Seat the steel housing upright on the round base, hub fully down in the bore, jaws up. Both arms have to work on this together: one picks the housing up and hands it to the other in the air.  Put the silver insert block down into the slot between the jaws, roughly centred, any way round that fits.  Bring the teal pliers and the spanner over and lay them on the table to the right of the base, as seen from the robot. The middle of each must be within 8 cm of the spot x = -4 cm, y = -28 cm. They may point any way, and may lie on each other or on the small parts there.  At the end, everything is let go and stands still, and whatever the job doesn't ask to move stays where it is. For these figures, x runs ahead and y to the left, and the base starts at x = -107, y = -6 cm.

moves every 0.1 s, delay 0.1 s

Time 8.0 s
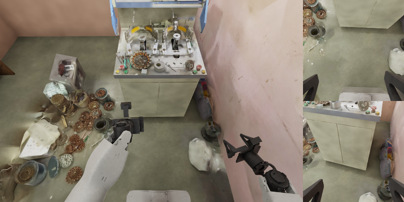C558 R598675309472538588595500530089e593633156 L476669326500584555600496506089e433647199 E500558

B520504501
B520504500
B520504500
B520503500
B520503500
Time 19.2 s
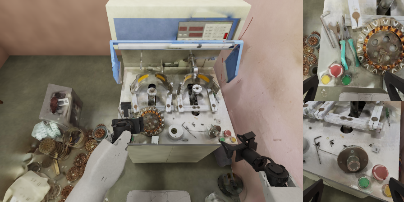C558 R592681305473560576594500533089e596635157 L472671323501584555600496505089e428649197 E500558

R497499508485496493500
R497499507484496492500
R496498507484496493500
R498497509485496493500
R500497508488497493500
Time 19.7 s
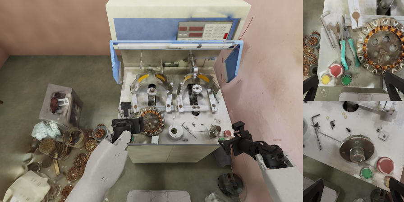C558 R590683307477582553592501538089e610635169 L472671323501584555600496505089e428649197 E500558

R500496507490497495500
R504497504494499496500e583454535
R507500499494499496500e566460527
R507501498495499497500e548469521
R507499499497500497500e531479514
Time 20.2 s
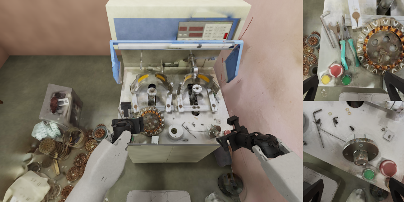C558 R588682308478586546591502541089e627629179 L472671323501584555600496505089e428649197 E500558

R508497501
R503498500
hold
hold
R498507505499499501466
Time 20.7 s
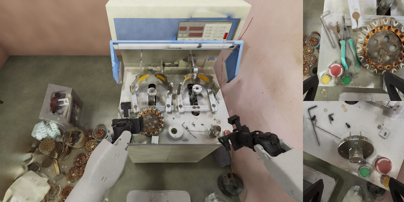C558 R590682309481587545591499541089e633625182 L472671323501584555600496505089e428649197 E500558

R496516509499499501466
R496522514500499500480
R497519516e506499521
R498515515e509496521
R500510512
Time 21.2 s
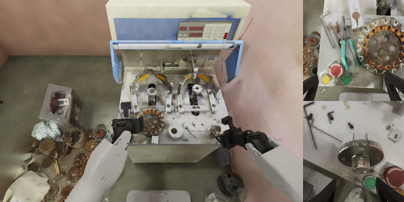C558 R585693312477588543590503543054e633626188 L472671323501584555600496505089e428649197 E500558

R505507513
R501507510
R498505505e507494511
R497504503e510492511
R501503504
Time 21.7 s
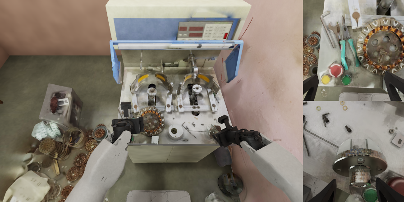C558 R585697315478588543591501542054e634626193 L472671323501584555600496505089e428649197 E500558

R504502508
R500503506
R498504504e507494510
R498503502e507493508
R503499503
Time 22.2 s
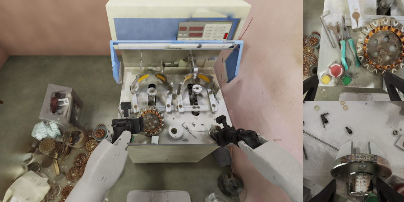C558 R584700316479588543591501542054e636625196 L472671323501584555600496505089e428649197 E500558

R506495505
R502497502
R501498501
R501498501
R501498501
R501498501
R501498501
R500498501
R500498501
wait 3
R500499500500500501460
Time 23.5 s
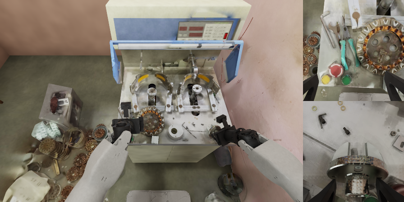C558 R586699318479587544591500542054e637624197 L472671323501584555600496505089e428649197 E500558

R500499500500500501460
R501499499500500500460
R501499499499500500470
R500499499499500500470
R500499499500500500470
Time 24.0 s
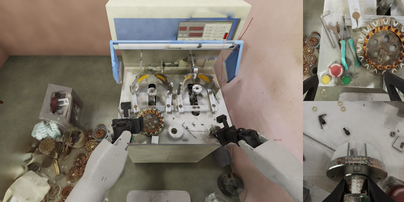C558 R586699318479587544591500542031e638623197 L472671323501584555600496505089e428649197 E500558

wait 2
R500491498
R500482498
R500471498
R498462501e519479504
R498458507503499500490e522477509
R501459511504499500490
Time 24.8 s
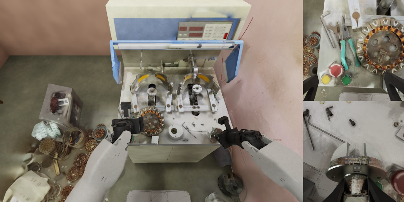C558 R585693312478590538591504542030e641620196 L472671323501584555600496505089e428649197 E500558

R503470514505500499490
R499481512505500501490e506493504
R495489506503499501490e504494504
R496489507503499502490
R499485512504500501490
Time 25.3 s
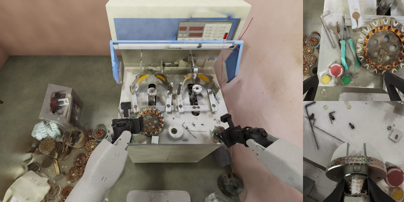C558 R586689312479590539590502543030e645616197 L472671323501584555600496505089e428649197 E500558

R500484514505501500490
R499485513505501500490
R498486511504500501490
R497485511504500501490
R498486511504500501490
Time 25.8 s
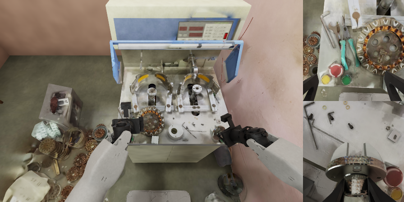C558 R587689313480590540591501542030e646615197 L472671323501584555600496505089e427648198 E500558

R497486511504500501490
R498485511504500501490
R497486511504500501490
R495483512508499504490 L509493499500504498473
R492481512513498506490 L518487497499508496473
R490479511517498508490 L526480497499513494485
R490479508517497508490e511483491 L525474500501514493500
R491482507514497507490e509486495 L516478502502510496500
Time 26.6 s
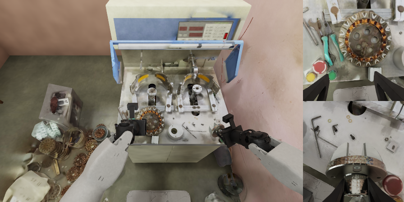C558 R584686315472580554590502544030e647613194 L484667320517584551598486489061e419646203 E500558

R491480508514497507490 L518479500501510496500e468486525
R490477511517498508490 L528479495500513493500e468484528
R491478511515498507490 L522479498501512494500
R491480509514498507490 L513477504502509496500
R490479510517498509490 L524477499500512493500e479485529
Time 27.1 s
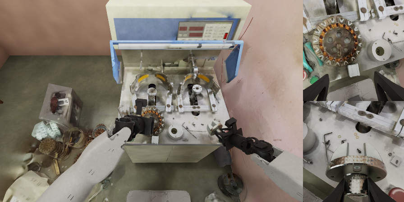C558 R581684315462566565587502549030e648610189 L493658319533582547594478472061e407641214 E500558

R491478511516498508490 L526481496499511493500e476483530
R490478509515498508490 L519478501501511495500
R489476510517498509490 L518476504502511495500
R490476510516498508490 L521481500501510494500e485484528
R489476509516498509490 L524482496500511494500e484482531
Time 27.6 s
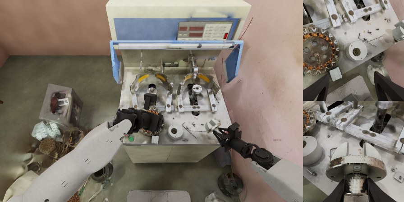C558 R578681316454546575585500552030e646612185 L509649316554576536581465453061e401636227 E500558

R489475510518498510490 L522478499500513494500
R491476510516499509490 L515479505502509496500
R490476508515498508490 L521480501501510494500e492484530
R488474508518497509490 L529480495500513492500e492481534
R491474509516498509490e485514497 L524480498500511493500e491479534
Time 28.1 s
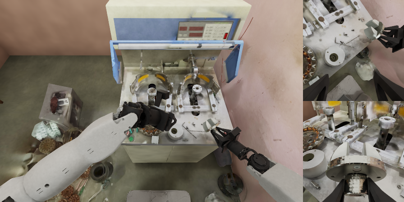C558 R574678316446524580582497556030e641616183 L522643310569570520564454438061e399631239 E500558

R491474510515499509490 L520480508502509495500
R490472510518498510490 L528484505501510495500
R492471510517499509490 L529490500500509495500e506488530
R491471510518499510490 L531500499500506496500e507489529
R489469509521497511490 L527508506501503498500
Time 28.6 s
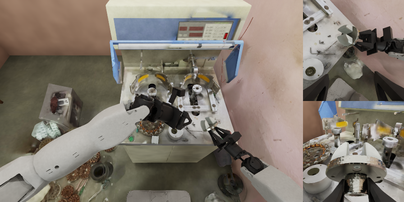C558 R570675317441502581581496559030e633624182 L535638309577563508549449429061e400626252 E500558

R489469510523497513490 L513505513
R489469509523498513490 L507499505e496485517
R490468509523499513490e461529508 L504496497e488478518
R491468510523499513490e457530509 L497495503
R491468509523499514490e435538506 L494492510
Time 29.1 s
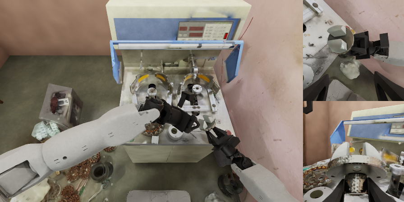C558 R564669317437468571576489564030e620634185 L539641311577563508549449429061e401621260 E500558

R490470509523499514490 L498496504e490481513
R489468506517500510490e411535498 Le489478515
R488467503515501508490e422527496 L498496502
R486467500512501506490e431521495 L496491510
R487470500509501505490e441515495 L498495504e494485510
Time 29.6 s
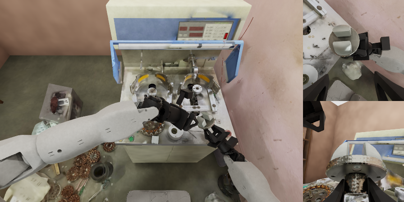C558 R560663318437453562575485565030e598645184 L538639313577563510550451429061e397615265 E500558

R489473499505501503490e453509492 Le493483511
R492475500502502501490e466504491 L498497502
R495476501501502500490 L498493507
R498478501501502500490 L500496502
R500478502501502500490e482500494 L500498500e495486508
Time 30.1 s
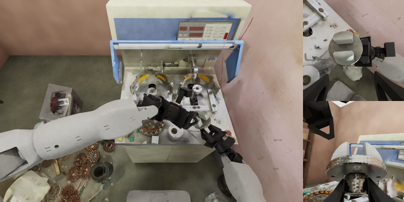C558 R555660317435455562574484566030e583648181 L538640313577563510550450429061e396611268 E500558

R501478502501502500490e478501495 L500498500e495484510
R500479503503503503490 L498495504
R498481503504502503490 L498492507
R500483503504501502490 L499497502
R502483503504502502490
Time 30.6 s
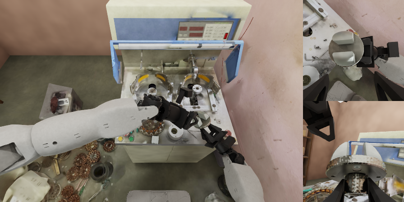C558 R554659316434458563573484566030e578648179 L538640313577563510550451429061e395608270 E500558

R504482504504502503490
R504482504504502503490
R504482504504502503490
R503482504504502503490
R503482504504502503490
R502485503504501502490
R502487503503501501490
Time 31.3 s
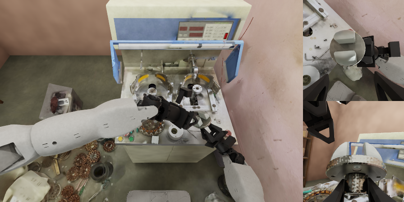C558 R555657316435457563574484565030e578648179 L538640313577563510550450429061e395608270 E500558

R502487503503501501490
R502488503503501501490
R502488503503501501490
R502488503503501501490
R502488503503502501490
R502488503503502501490
R501489503
R500491502
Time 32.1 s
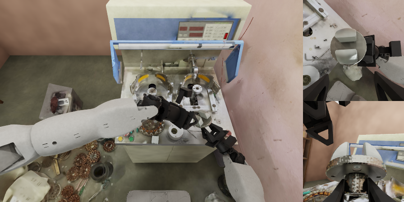C558 R555656317436456563574483565030e578648179 L538640313577563510550450429061e395609270 E500558

R500492502
R501492502
R501491502
R501491502
R501492502
R501492502
R501491502
R501491502
R501492502
R501492502 L509506504497501499500
R501491502 L516513508494501498500
R501491502 L513511510496500499500
R501492502 L514509503497500499500
R501492502 L514508499e510499509
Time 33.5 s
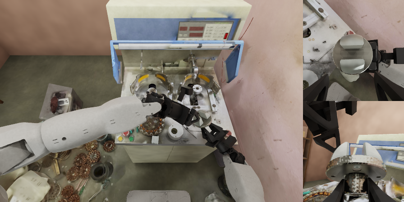C558 R555656317436456563574483565030e578648179 L543643316579561506548445431061e399610272 E500558

R501492502 L512511501e509497510
R501492502 L510508503499500500500
R501491502 L509501505
R501492502 L509502502
R500494501 L508503500
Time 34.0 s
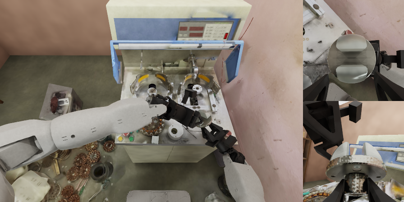C558 R555655317436456562575482564030e578649179 L547648316579562505548444433061e403611275 E500558

R501496501 L507504500
R501496501 L507504500e505497506
R501496501 L506504500e504495507
R501496501 L503501501
R501496501 L502497503
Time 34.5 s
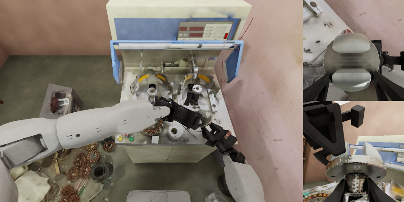C558 R555655317436455562575482564030e578649179 L550651315578562504548444433061e405611276 E500558

R501497501 L501498502
R500497500
R500498500
hold
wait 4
L500498500500500500460
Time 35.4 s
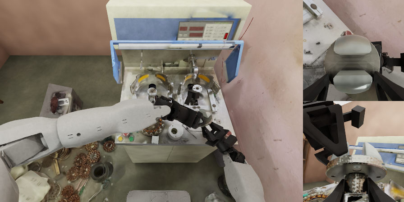C558 R555655317436455562575482564030e578649179 L550650316579562505548444433061e405611277 E500558

L500499499500500500460
L500499500500500500460
L499499500500500500462
L499499500500500500462
L499499500500500501462
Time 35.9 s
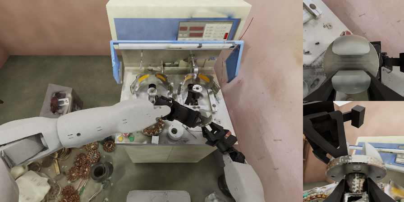C558 R555655317436455562575482564030e578649179 L550650316579561504548443433039e405611277 E500558

R500500500 L500497500
R499502500 L500496501
L499496501
Re492500502 L499496501
Re493500502 L499497501
L500497501
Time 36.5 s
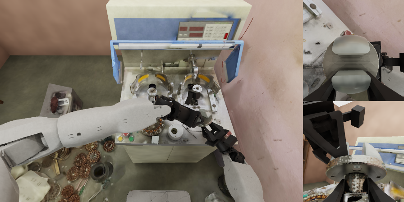C558 R555655317437454563575483563030e577649180 L550650316578562504548444433039e405611277 E500558

L500497501
L500497500
L499497501
L499497501
L500497500
L500497500
L500497500
L500497500
L500497500
R500503500500499500514 L500497500
R500505500500499500510 L500497500
R500504500499500500508e493500501 L500497500
R501504500e492499499 L502495499
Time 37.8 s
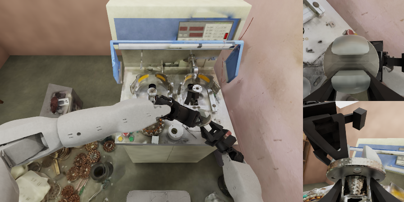C558 R555655318436453561575480564038e576649181 L549652316577564505550445434038e405610277 E500558

R500504499497500501500 L503494499
R500504500497500501500 L503494499
R500504499497500501500 L503494499
R500504499497500501500 L503494499
R500504499497499501500 L503495498
R500504499497499501500 L503495499
R500505499497499501500 L502495499
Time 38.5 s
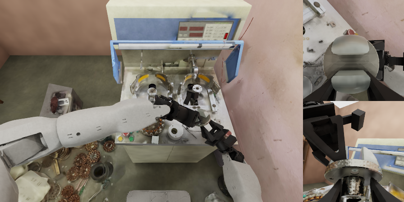C558 R555654318437453561575481563038e574649181 L549651316577563505550445433038e405610277 E500558

R500505499497500501500 L502496499
R499505499497500501500 L502496499
R499505500497499500500 L502496499
R500505499497499500500 L502496499
R500505499497499500500 L502496499
R499505499497500501500 L502496499
R499505499497500501500 L502496499
R500505499497499500500 L502496499
R500505500497499500500 L502497499
R499505499497499500500 L502497499
R499505499497499500500 L501497499
R499506499497499501500 L501497499
R499506499497499501500 L501498499
R499506499497499500500 L501498499
R499507499496499500500
R499507499496499500500
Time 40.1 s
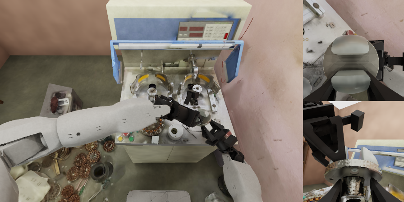C558 R555654318437452561575481563038e574649181 L549651316578563505549444433038e405610277 E500558

R498506499497499500500
R498506499497500500500
R506516493496499500527
R514525487496499500527
R515536482494499499515e497497491 L494504500501501503490
R511544480490498497500e492497490 L487509503503500507490
R504542481489499498500 L485510506504500509490
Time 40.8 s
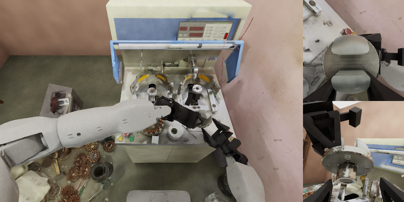C558 R564661314437454563576480561064e575649180 L548652314576565503549446432038e405609278 E500558

R487542483485496496500 L479513509505500513490
R481542486482496494500 L474517509506500516490e494481511
R485532489485497496500e486497489 L478512509505500512490e494480511
R483530488485497496500e485497490 L477511510505501512490
R479535489483497495500 L474512512507500515490
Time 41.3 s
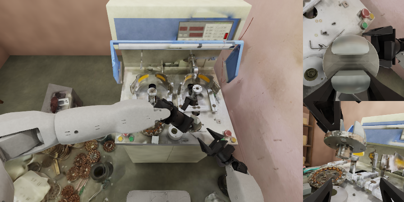C558 R557676309431473568572487568064e572648175 L540660314561579505556461427038e403604281 E500558

R483529490486497496500 L478512510506500513490
R485531488485498496500 L477515508505500514490e499483511
R483537487482498494500 L473518508506501516490e500482512
R485531487486497496500 L477511513507500514490
R487524488489497498500 L482510516507499510490
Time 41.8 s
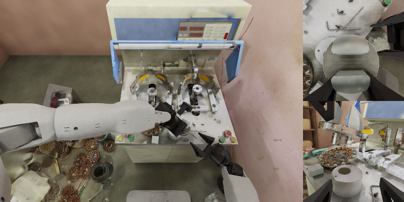C558 R549688307427494568569494572064e569647173 L529669314541591509561480423038e403600284 E500558

R490522491489498498500 L483516513506500510490
R492522490489499497500 L482521509505500511490
R493518491492499498500e504496494 L483518510504499509490
R494513492494499499500e505497495 L488513511504499505490
R496511491495499500500 L491511511504499504490
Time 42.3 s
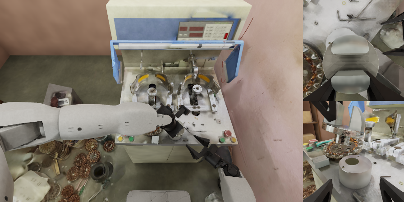C558 R545692306426500568568498574064e569647172 L526675315533594512561488422038e405600285 E500558

R501511492495500500500 L491512510503499504490
R501510492495499500500 L491512508503499503490
R499510492495499500500 L492510509503498503490
R499510492496499499500 L491510510503498503490
R499510493496499500500 L491510510503498503490
